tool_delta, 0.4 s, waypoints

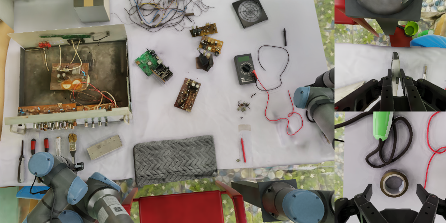R 624 1191 329, 0 100 0, -97 0 -25, 88. L -388 1188 -7, 1 100 -7, -99 0 -16, 18. Camera 1222, 0 98 20, 100 0 0

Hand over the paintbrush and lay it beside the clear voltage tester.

R501500507500500500499 L501500507500500501482
